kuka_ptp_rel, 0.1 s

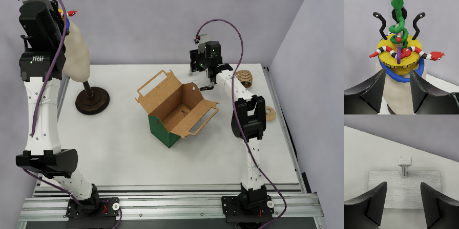R joints 13 134 118 -12 -5 -3, 636 -134 167, 84 30 -45, 34 -94 0, 55. L joints 0 98 130 -35 -25 -1, 461 379 517, 90 43 -4, 43 -90 -1, 40. Camera -154 3 952, 53 -1 -85, -1 -100 1

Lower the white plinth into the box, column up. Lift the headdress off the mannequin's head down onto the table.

R: PTP_REL {A1 0.00, A2 0.00, A3 0.08, A4 -0.08, A5 0.00, A6 0.00}
R: GRIP(54.9)
L: PTP_REL {A1 0.04, A2 -0.31, A3 -0.55, A4 0.22, A5 0.09, A6 0.01}
L: GRIP(40.0)
